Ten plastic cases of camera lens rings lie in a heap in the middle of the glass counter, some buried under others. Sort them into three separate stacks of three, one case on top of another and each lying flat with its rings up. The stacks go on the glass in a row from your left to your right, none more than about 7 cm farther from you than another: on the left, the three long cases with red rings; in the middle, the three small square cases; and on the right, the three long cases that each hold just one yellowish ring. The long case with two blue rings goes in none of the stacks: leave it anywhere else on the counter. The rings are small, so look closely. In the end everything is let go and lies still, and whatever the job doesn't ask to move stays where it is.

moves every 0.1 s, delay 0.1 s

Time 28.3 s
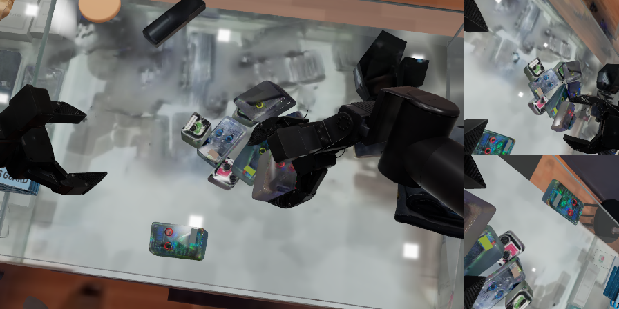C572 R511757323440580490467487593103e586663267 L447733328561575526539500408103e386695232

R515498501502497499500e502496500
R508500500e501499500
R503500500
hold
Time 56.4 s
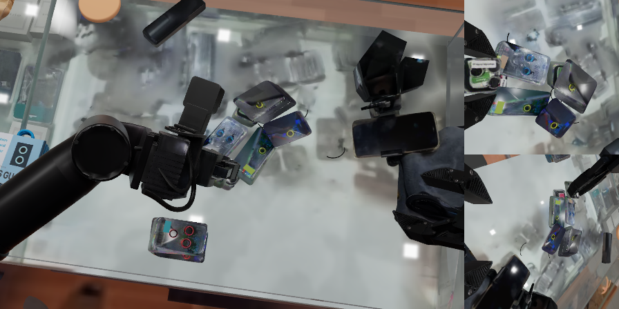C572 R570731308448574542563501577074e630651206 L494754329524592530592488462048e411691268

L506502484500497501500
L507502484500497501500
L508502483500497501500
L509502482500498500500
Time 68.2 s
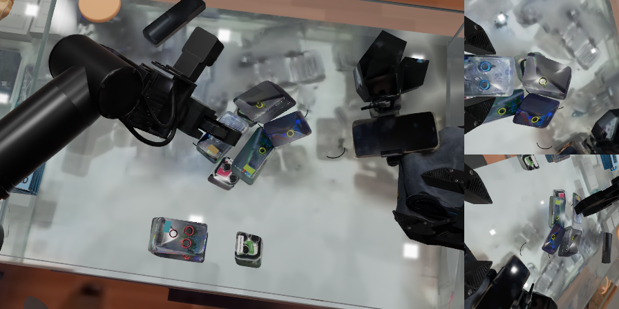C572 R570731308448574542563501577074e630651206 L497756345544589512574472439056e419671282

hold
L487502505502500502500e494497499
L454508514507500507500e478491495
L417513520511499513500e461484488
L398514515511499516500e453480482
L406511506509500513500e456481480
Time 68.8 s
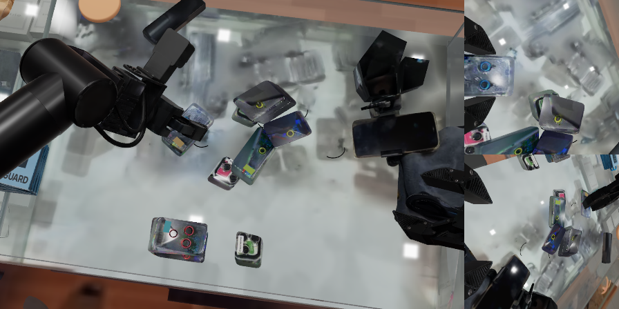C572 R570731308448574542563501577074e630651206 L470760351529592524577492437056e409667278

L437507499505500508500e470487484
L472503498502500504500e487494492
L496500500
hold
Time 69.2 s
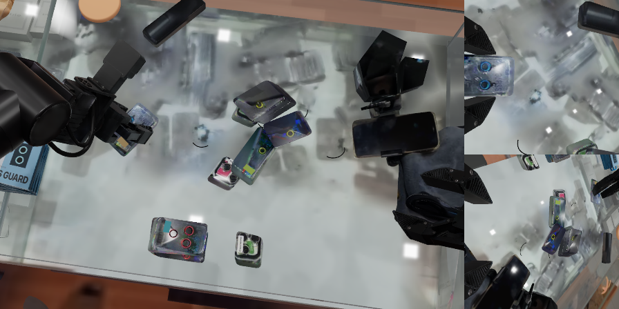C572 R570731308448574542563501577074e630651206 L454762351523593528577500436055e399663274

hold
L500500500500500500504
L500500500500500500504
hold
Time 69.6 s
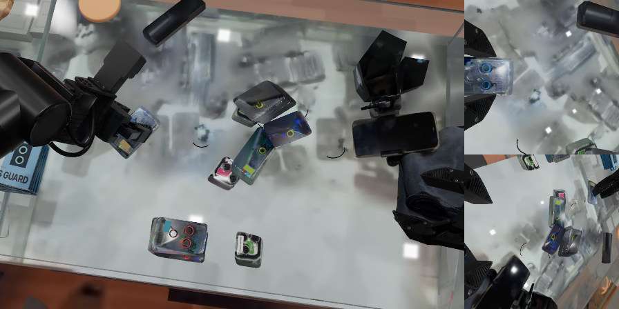C572 R570731308448574542563501577074e630651206 L454762351523593528577501436048e399663274

hold
hold
hold
L510499501500501499500e505500503
L537498503500505497500e518498512
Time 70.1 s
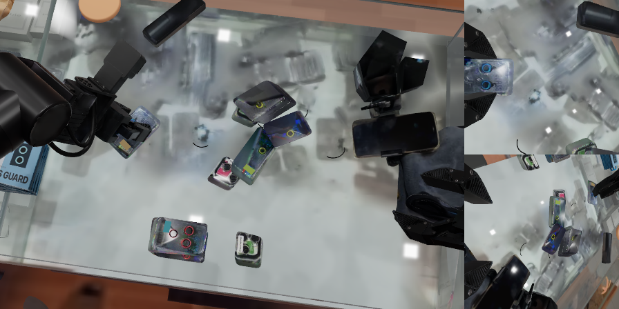C572 R570731308448574542563501577074e630651206 L455762351523593528577500436045e401662275

L572494505500510495500e536495523
L599489504501514494500e552491529
L613483502503517494500e563486529
L614479498505518496500e570482525
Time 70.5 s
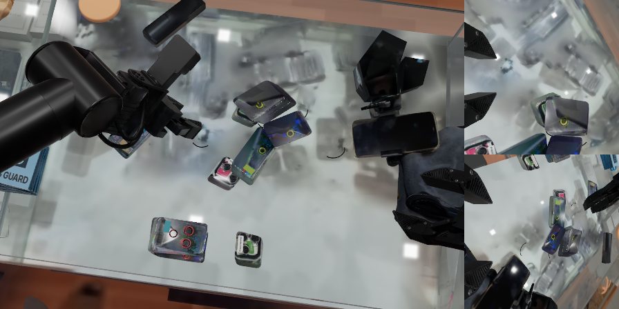C572 R570731308448574542563501577074e630651206 L485760352534591525567495426045e415660282

L606477495506517498500e570479518
L591477492506516499500e564479510
L568481493506513500500e551483504
L541487496504508501500e532489501
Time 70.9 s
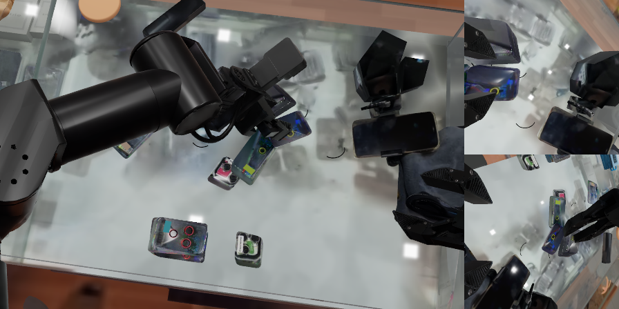C572 R570731308448574542563501577074e630651206 L524751350543588523549499413045e440653289

L516495499502503500500e514495500
L503499500
hold
hold
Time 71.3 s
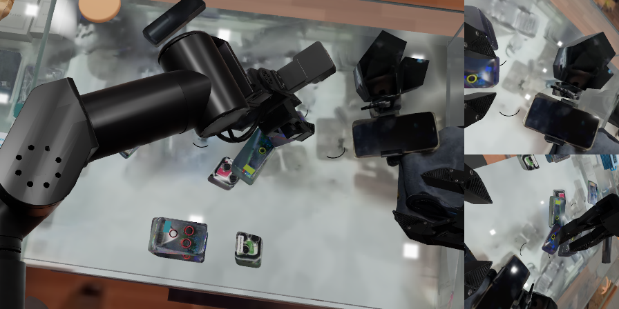C572 R570731308448574542563501577074e630651206 L532749349544587523544502410045e446651289

hold
hold
L500505501500500500525
L499511502500500500525
L499516501500500501519
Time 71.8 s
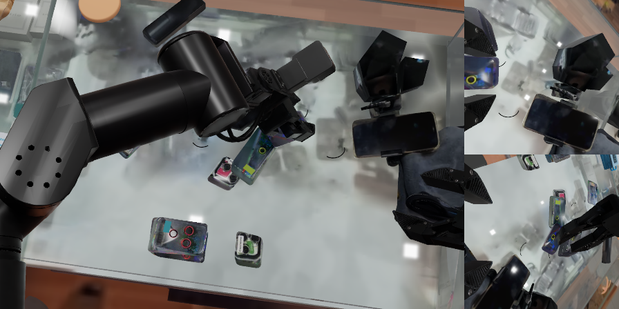C572 R570731308448574542563501577074e630651206 L532750350544587524545502411057e447651289

L499518499500500501507
L501518499
L500517499500501500500
L501516497e499516498
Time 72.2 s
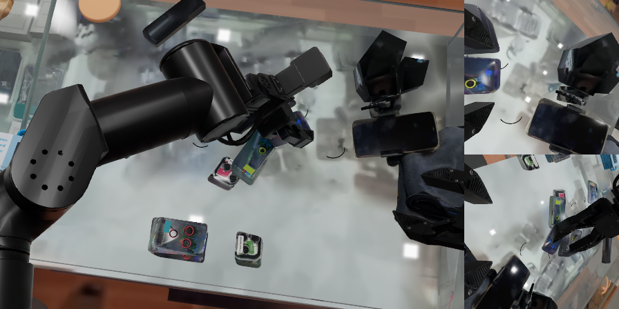C572 R570731308448574542563501577074e630651206 L531755351543587525545503411069e448655289

L501516496e499516498
L501516495
L500513496
L502511496
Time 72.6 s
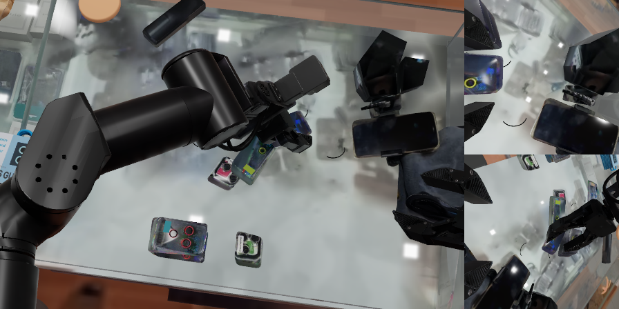C572 R570731308448574542563501577074e630651206 L531761350543587524544503410069e448660288

L502507497500500500494
L500504498500500500494
L501502498500500500488
L500502498500500500488
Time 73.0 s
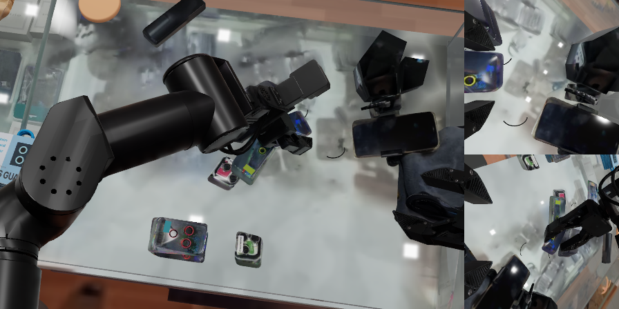C572 R570731308448574542563501577074e630651206 L532762350543587525544503410064e449661288

L500502498499500500488
L500502499499500500488
L500502499500500500488
L501502497500501500494
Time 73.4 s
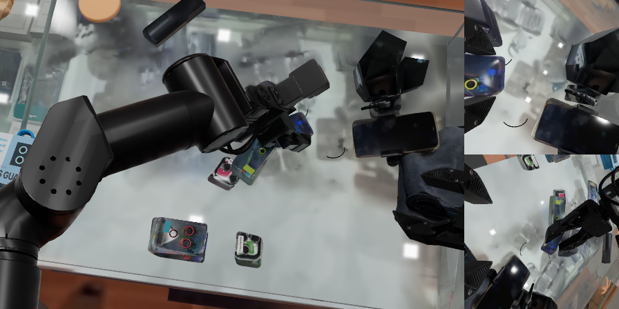C572 R570731308448574542563501577074e630651206 L531762350543587525545503411054e449661288

L501502497499501500494
L500496499499500500494
L499490500500500500504
L500485500
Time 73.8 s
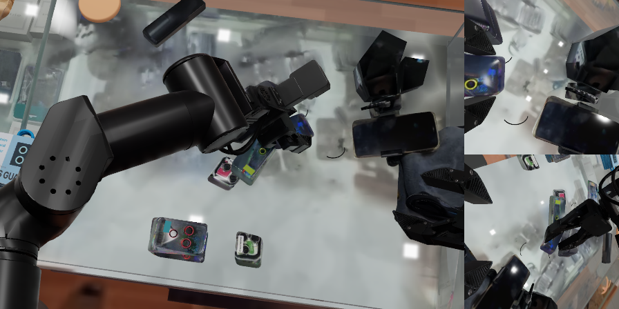C572 R570731308448574542563501577074e630651206 L532762349544587524544503410054e448661288

L500489501
L500489501
L500488500e494499500
L500484501e494498501
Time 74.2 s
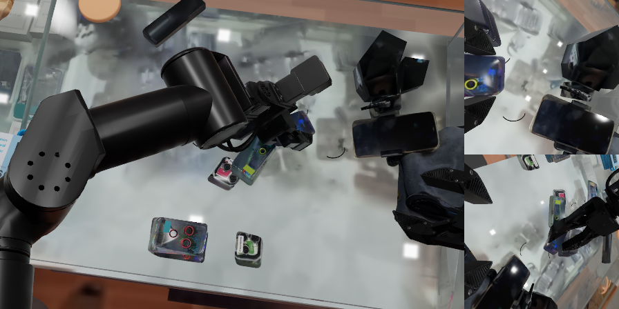C572 R570731308448574542563501577074e630651206 L531757349543587524544503410054e447658289

L501491499
L500498498
hold
hold
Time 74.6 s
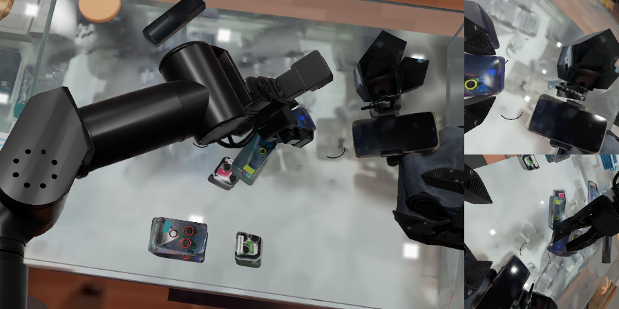C572 R570731308448574542563501577074e630651206 L532754349544587524544503410054e445657289

hold
L501501497500501500500e500500500
L505504489502505500500e498500500
L509509477504510500500e494500500
L512513462505514500500e490501500
L513514448505517499500e487501500
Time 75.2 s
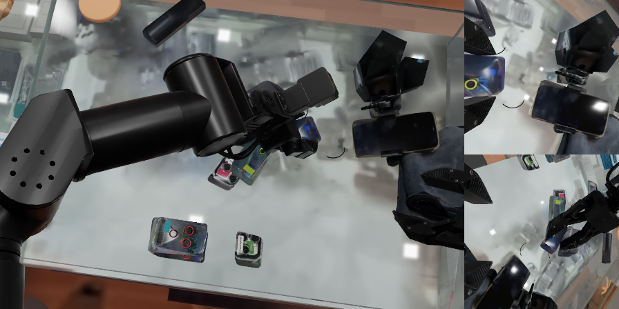C572 R570731308448574542563501577074e630651206 L535756343546585524535507407054e443657289

L514514434503519497500e485500500
L512513425502520495500e484500499
L509509419500520494500e484500499
L505505418498518494500e485500499
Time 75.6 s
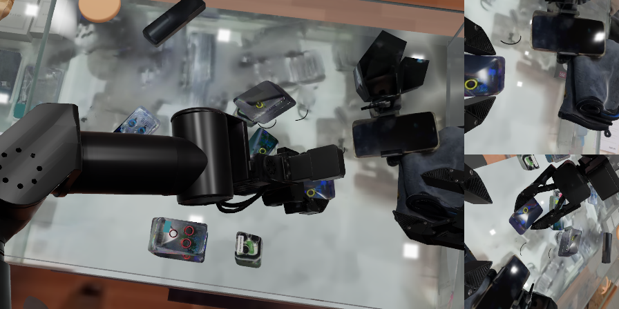C572 R570731308448574542563501577074e630651206 L541761316557581514509511401054e438658289

L503500427497514494500e487500499
L500497441497510495500e490500499
L499497464498506497500e493500499
L499499486499503499500e497500500
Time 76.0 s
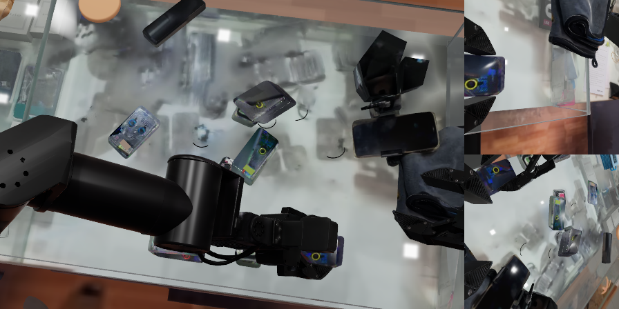C572 R570731308448574542563501577074e630651206 L542760289564577500491508401054e433658288

L500500498
hold
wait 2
L500502500
L499504500
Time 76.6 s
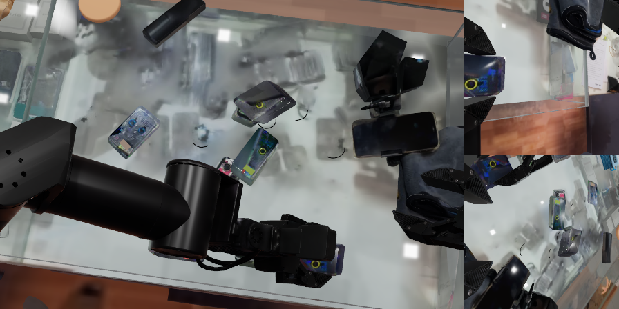C572 R570731308448574542563501577074e630651206 L542760287565576499490507401054e433658288

L499507499499499501500
L499509498
L500508498
L500506498
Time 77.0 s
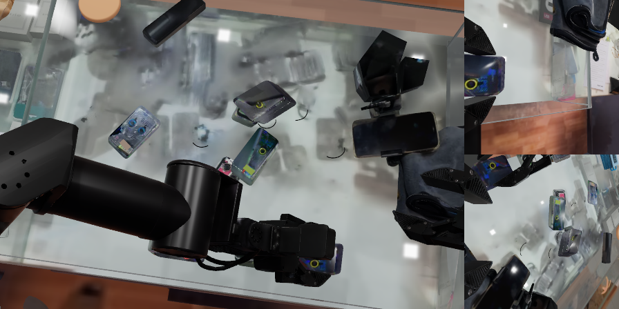C572 R570731308448574542563501577074e630651206 L542762287564577499490507401054e433659288

L501503498499500500515
L501502499499500500515
L501501499500500500512
L501501498500500500505
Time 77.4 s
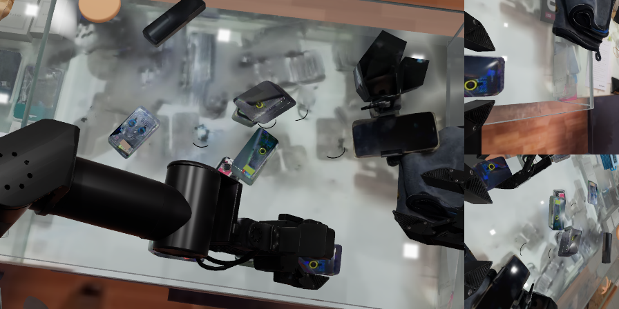C572 R570731308448574542563501577074e630651206 L542763287564577499491506401066e433659288

L500501498
L500501497
L500501497
L500501498
L500495498
L500489498
L501485500
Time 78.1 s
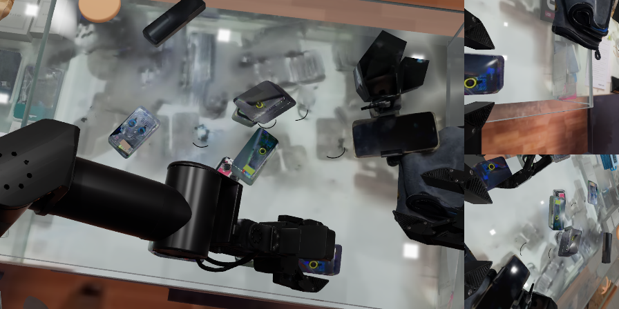C572 R570731308448574542563501577074e630651206 L542762286564577498490506401069e433659288

L501484502
L500484501
L500487501
L500494501
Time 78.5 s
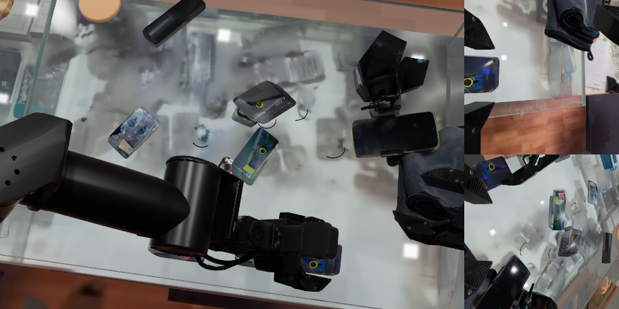C572 R570731308448574542563501577074e630651206 L542757286564577498490506401069e432655288

hold
hold
hold
L499500505500499501500e501499500
L498502518500494502500e502499500
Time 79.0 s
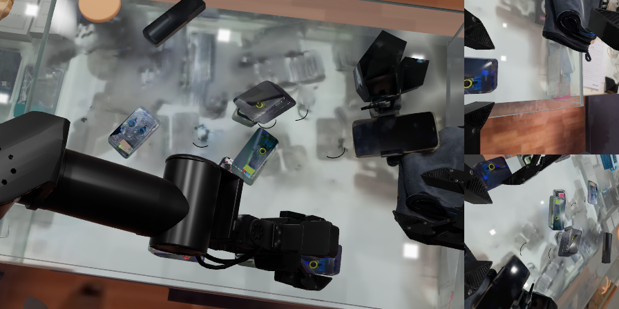C572 R570731308448574542563501577074e630651206 L542756287564577499491506401069e432654288

L497503536501487503500e504500501
L493505550501481505500e505500501
L488505558500477507500e507501501
L482505562499474508500e508501501
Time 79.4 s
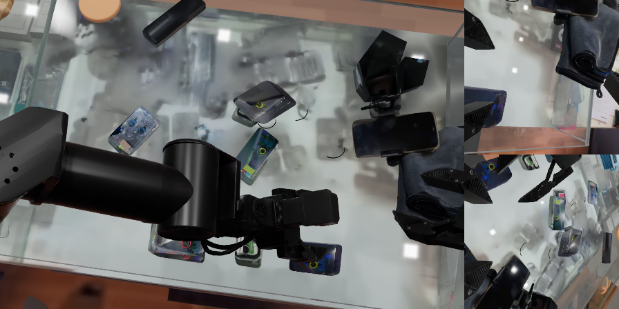C572 R570731308448574542563501577074e630651206 L539757303558581512512506401069e433654289

L477503560498472508500e508501501
L472502555497471508500e508501501
L471500547496472508500e509501501
L471498537494474508500e509501501
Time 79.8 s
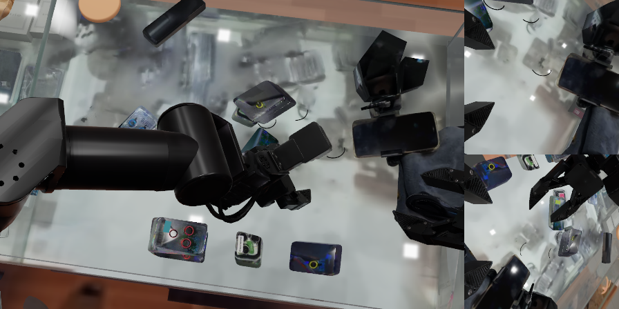C572 R570731308448574542563501577074e630651206 L527759327538588529551507414069e436654289

L474496527493476507500e509501501
L477495518492479506500e508501500
L482495510492483505500e507501500
L488494506493486503500e506501500
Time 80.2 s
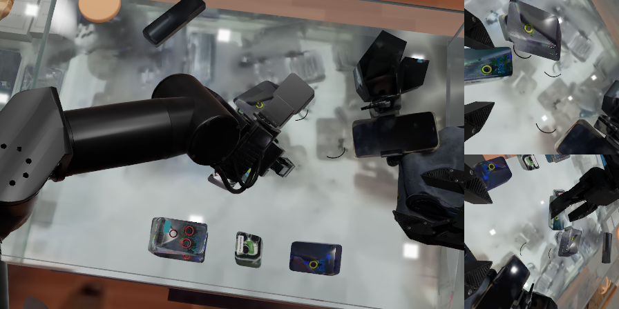C572 R570731308448574542563501577074e630651206 L516757337518594529576505435069e439654289

L493495502495490502500e504501500
L496498501497495501500e503501500
Le501501500
hold
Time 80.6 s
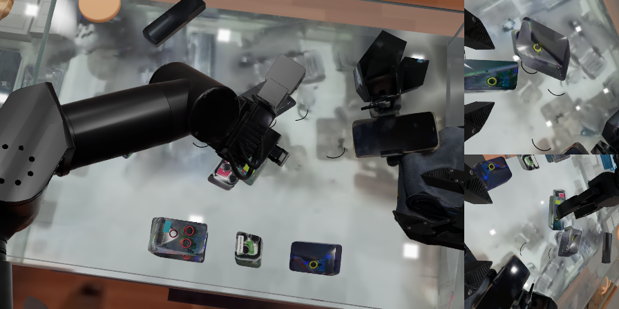C572 R570731308448574542563501577074e630651206 L512755338512596525583504445069e440654289

L502501498
L501501498
L501501498
L501501498
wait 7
L500505500
L500511501
